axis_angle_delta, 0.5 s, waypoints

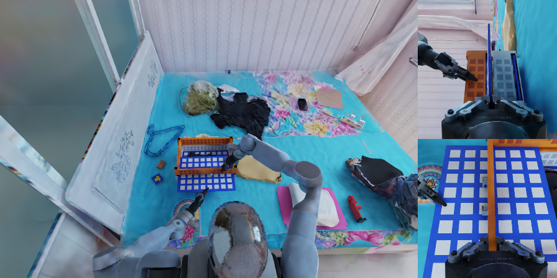R 600 -22 144, 0 47 -88, 100 0 0, 12. L 493 64 104, 81 -58 0, 0 0 -100, 5. Camera -120 66 1236, 67 -1 -74, -2 -100 0

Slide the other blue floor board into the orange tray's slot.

right rotation: -0.19 0.78 0.60 0.1; gripper: 0.0
left position: 6.7 0.3 0.0; rotation: 0.40 -0.51 0.76 0.2; gripper: 0.0
